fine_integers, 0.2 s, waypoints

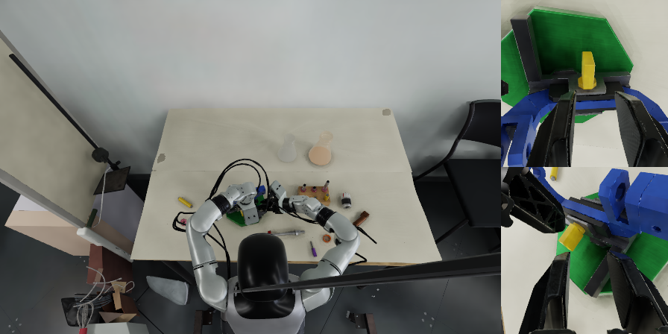R 331 -10 100, 26 83 -50, 77 -49 -41, 27. L 323 65 97, 10 19 -98, -33 93 15, 29. Camera -96 17 1053, 53 1 -85, -3 -100 -3
33091,-958,9986,-20393,-8282,-8105,2739,32277,6468,9686,-4979,29623,2574,2873

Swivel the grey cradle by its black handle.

31612,-292,11412,-21438,-7652,-8414,2818,31150,7543,12345,-6026,29893,2070,4346
